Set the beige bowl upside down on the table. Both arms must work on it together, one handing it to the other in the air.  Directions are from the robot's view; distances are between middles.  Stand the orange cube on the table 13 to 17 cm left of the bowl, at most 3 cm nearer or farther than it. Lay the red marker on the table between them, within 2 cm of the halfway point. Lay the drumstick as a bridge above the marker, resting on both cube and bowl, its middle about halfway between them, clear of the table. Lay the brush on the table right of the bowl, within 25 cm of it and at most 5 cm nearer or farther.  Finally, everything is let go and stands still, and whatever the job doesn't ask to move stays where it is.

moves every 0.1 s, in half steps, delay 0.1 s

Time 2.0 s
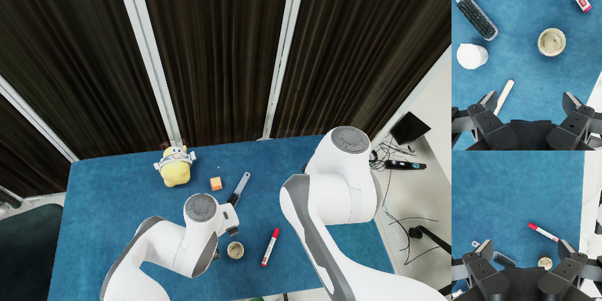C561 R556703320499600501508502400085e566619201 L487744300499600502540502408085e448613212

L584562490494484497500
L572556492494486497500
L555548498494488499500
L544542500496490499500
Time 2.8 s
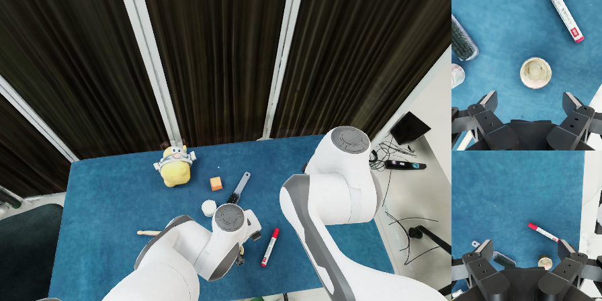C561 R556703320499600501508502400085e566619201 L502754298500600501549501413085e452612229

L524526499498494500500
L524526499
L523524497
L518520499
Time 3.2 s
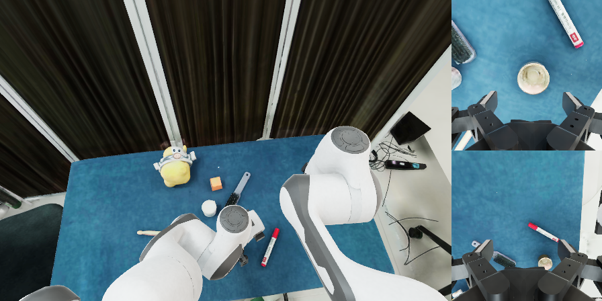C561 R556703320499600501508502400085e566619201 L504756298500600502550501413085e453612232

L514518500
L510514499
L510514501
L508514499
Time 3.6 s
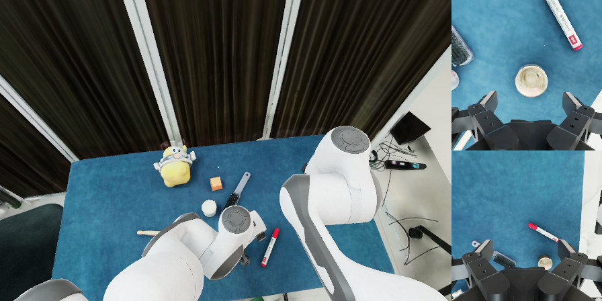C561 R556703320499600501508502400085e566619201 L505756298500600501550501413085e453612234

L508512499
L508512499
L506510499
L504506501
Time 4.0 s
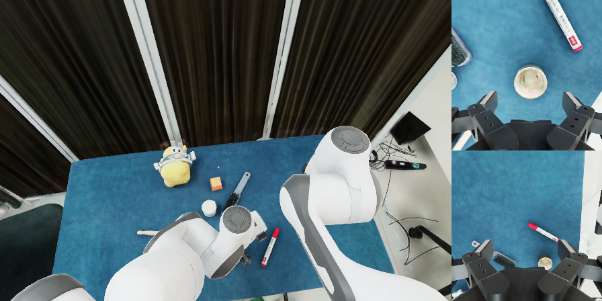C561 R556703320499600501508502400085e566619201 L506758297500600500551500414085e453613236

hold
hold
hold
L498496500
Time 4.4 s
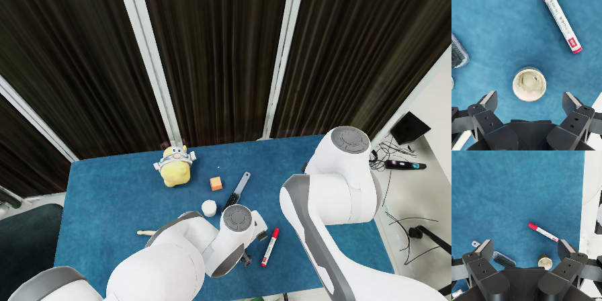C561 R556703320499600502508502400085e566619201 L506758297501600500551499414085e453613238

L498496500
L498496500
L498496500
L498496500
L496496499
L496496499
L498522500
L498544500
L498546498
L501562492494498497500
L501566490492498497500
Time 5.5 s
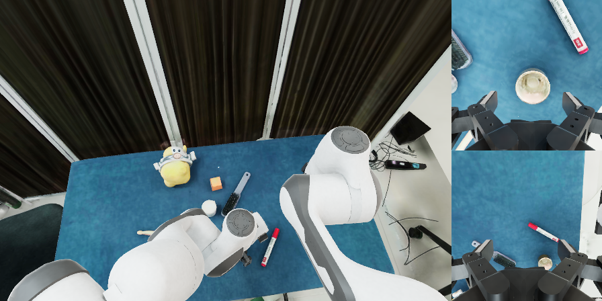C561 R556703320499600501508502400085e566619201 L506762298499600503550504414085e453614243

L499566494492498497500
L503562494491498495500
L507552495493498495500
L508544497492498497500
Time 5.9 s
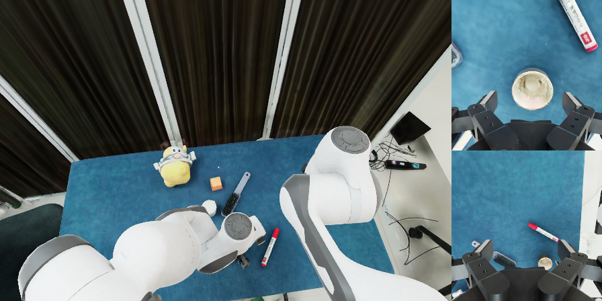C561 R556703320499600501508502400085e566619201 L505769298499600502551502414085e452616252

L510538497
L510530499
L508528501
L506530501
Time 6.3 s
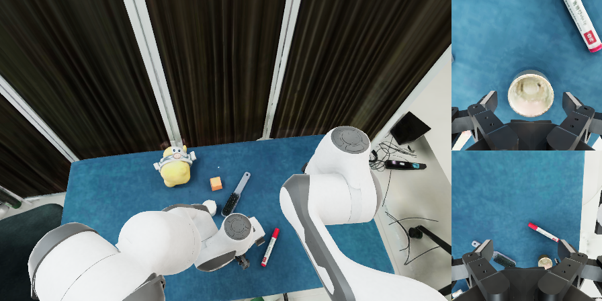C561 R556703320499600502508502400085e566619201 L505772297499600501551501414085e453618257

L506532501
L506528501
L506524499
L506520501
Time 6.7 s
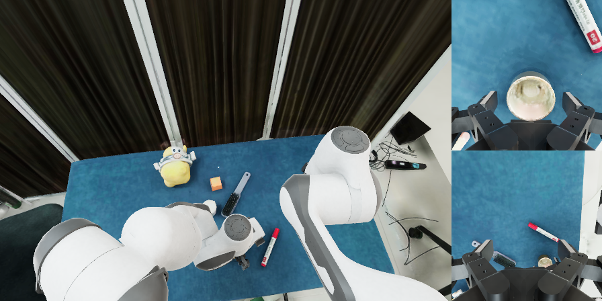C561 R556703320499600502508502400085e566619201 L506774297500600501551501414085e453619259

L504516501
L504514501
L504514501
L504514501
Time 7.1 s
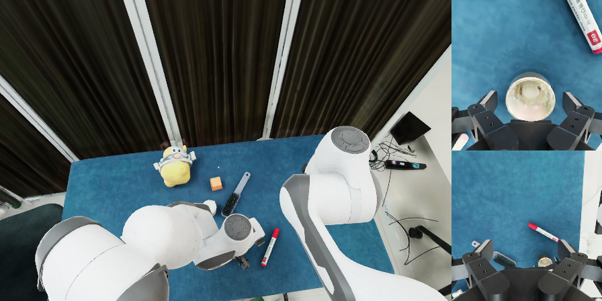C561 R556703320499600502508502400085e566619201 L506775297500600500551500414085e454620260

L504512501
L502508500
hold
hold
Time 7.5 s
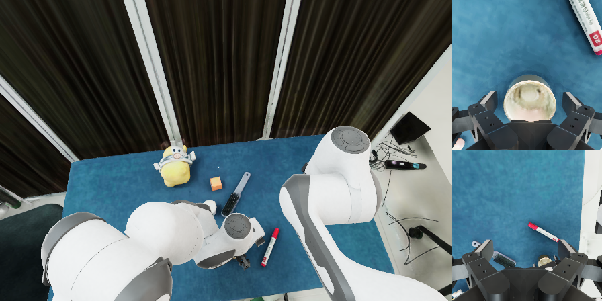C561 R556703320499600502508502400085e566619201 L506776297500600499552499414085e454621262

L500494502
L500494502
L498494500
L498496500
L498496500
L498496500
L498496500
L498496500
L498496500502500500460
L498496500502500500460
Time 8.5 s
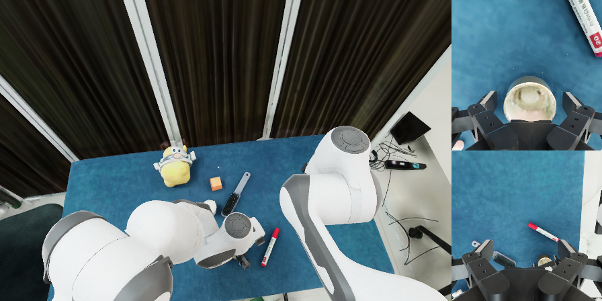C561 R556703320499600502508502400085e566619201 L506776297500600499552499414084e454621262

L498496500502500500460
L496496499502500500460
L496496499502500500460
L494498497502500500460
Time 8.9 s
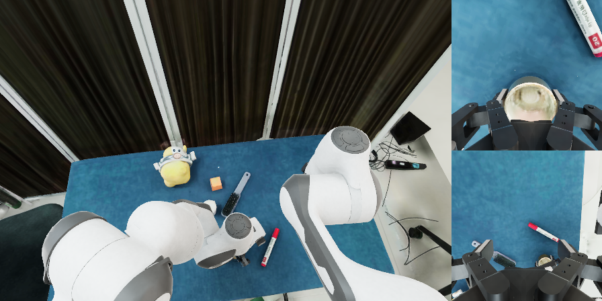C561 R556703320499600502508502400085e566619201 L507776298500600499551499414055e454621262

L494498497500500500460
L494498499500500500460
L496498499
L496498499
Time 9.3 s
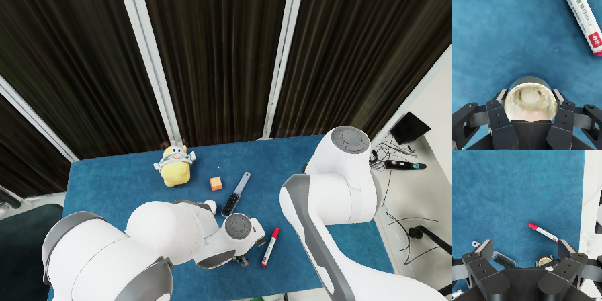C561 R556703320499600502508502400085e566619201 L506776297500600500551500414055e454621262

hold
hold
R490502503506492513500 L500472500
R477504505512484526500 L500444502
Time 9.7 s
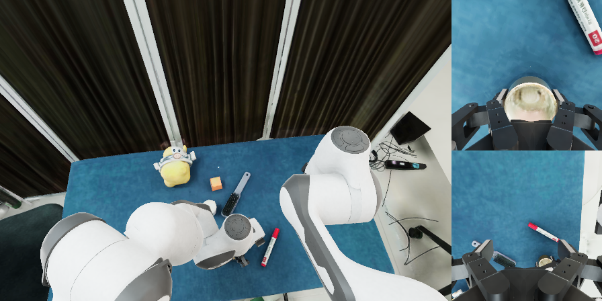C561 R556703320499600502509502400085e566619201 L506776297500600500552500414055e454619259

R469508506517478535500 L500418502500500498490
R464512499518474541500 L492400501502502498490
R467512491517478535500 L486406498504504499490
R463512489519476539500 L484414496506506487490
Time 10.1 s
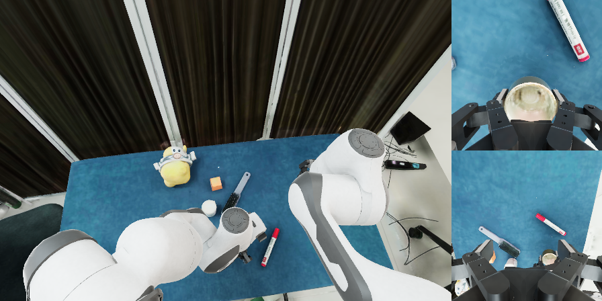C561 R553703324484598508518511402085e570619200 L508764298506600499553496415055e453615247

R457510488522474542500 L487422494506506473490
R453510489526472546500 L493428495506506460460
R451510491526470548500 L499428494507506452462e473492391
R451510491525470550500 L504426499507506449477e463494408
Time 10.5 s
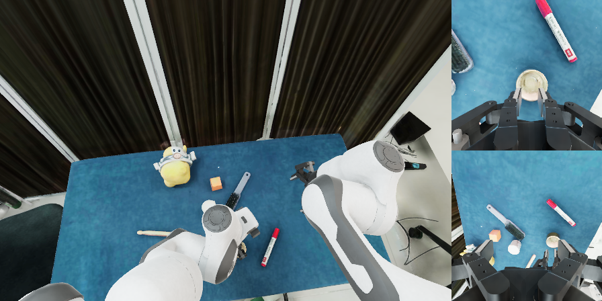C561 R549704324464592514527525407085e576621198 L506753300521598504553492415009e452612230

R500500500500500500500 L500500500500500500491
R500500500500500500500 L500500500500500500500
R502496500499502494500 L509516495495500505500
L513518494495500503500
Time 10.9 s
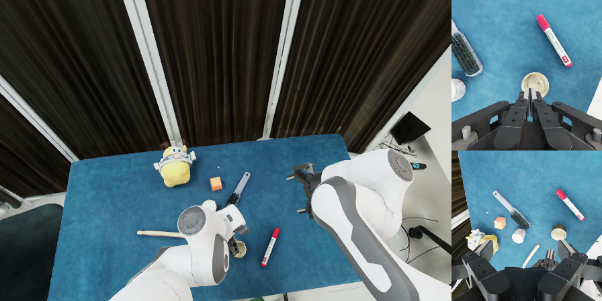C561 R547705325458589516529530409085e580622198 L504749301529595508553492415001e450612222

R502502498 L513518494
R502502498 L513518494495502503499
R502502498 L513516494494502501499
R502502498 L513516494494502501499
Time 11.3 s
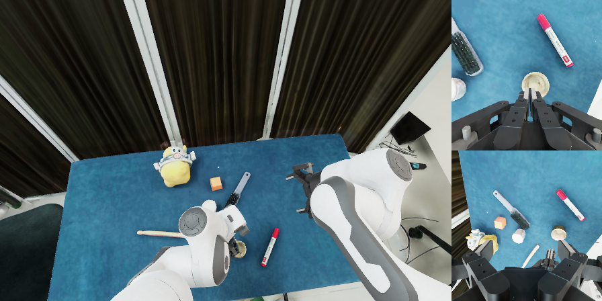C561 R547705325458589516529530409085e580622198 L504749301528596508553492415001e450612223

R502502498 L513516496494502501499
R502502498 L512514498
R502502498 L512508502
L511502506
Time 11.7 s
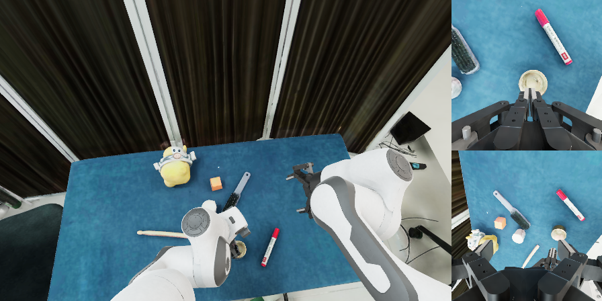C561 R547705325458589516528529409085e580622198 L505751300527596506552491415001e451612225

L509498507
L505496505
hold
hold
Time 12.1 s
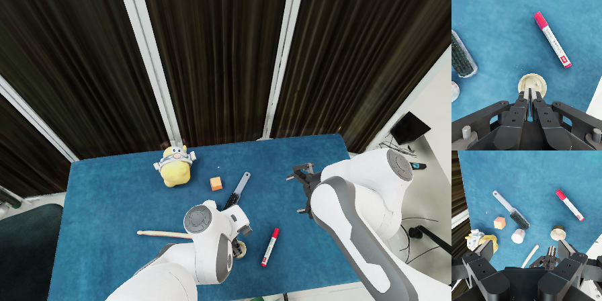C561 R547705324458589515529529409085e580622198 L506751301528596505552490415001e451612226

L496498497
L496498497
L496498497500500500540
L496498497500500500540
L496498497500500500540
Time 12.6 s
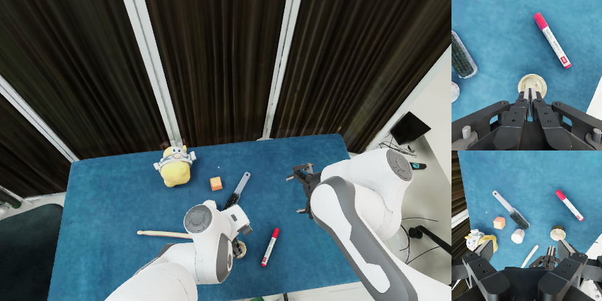C561 R547705324458589515529529409085e580622198 L506751301528596505552490415013e451612226

L496498497500500500540
L496498497500500500540
L496498497500500500540
L496498497500500500537
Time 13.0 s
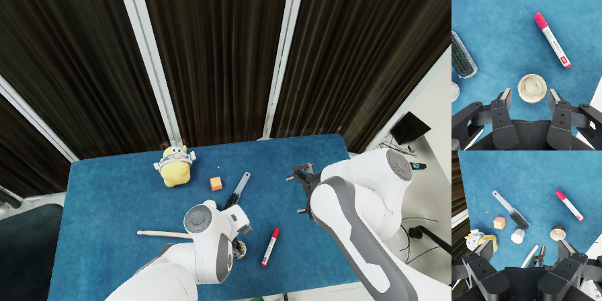C561 R547705324458589515529529409085e580622198 L506751301528596505552490415059e451612226

L496498497500500500526
L496498497500500500514
L496498497
L496498497
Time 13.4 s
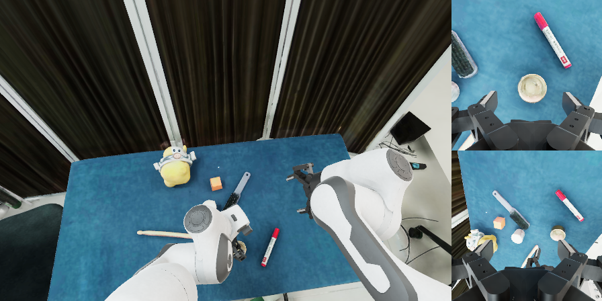C561 R547705324458589515529529409085e580622198 L506751301528596505552490415085e451612226

hold
hold
hold
hold
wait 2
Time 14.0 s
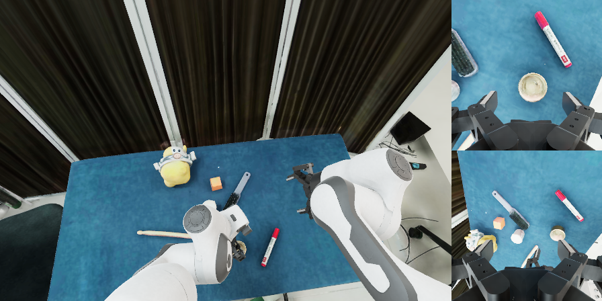C561 R547705324458590515529529409085e580622198 L505751301527596505552490415085e451612226

L507528493498502512500
L514558488496502526500
L516562488494500525500
L525580493494500525500
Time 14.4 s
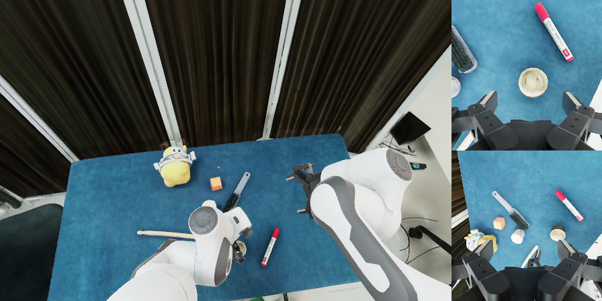C561 R547705324458590515529529409085e580622198 L504754298517598505552495414085e452612228

L529588498493500523500
L534590503491500521500e502530674
L542586504490498511500e502536672
L547578509490498503500e504538656
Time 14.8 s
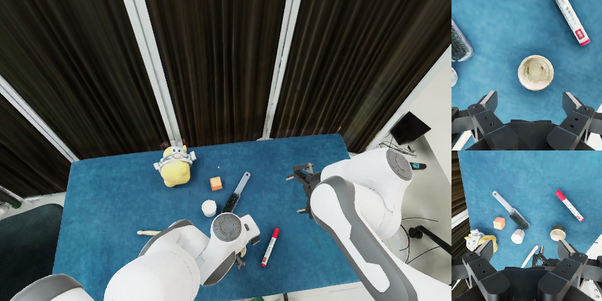C561 R547705325458590515529529409085e580622198 L502762297500600505550505414085e453613239

L546570506488496496500
L544560506491498495500
L542548504493498495500
L540540504495498493500
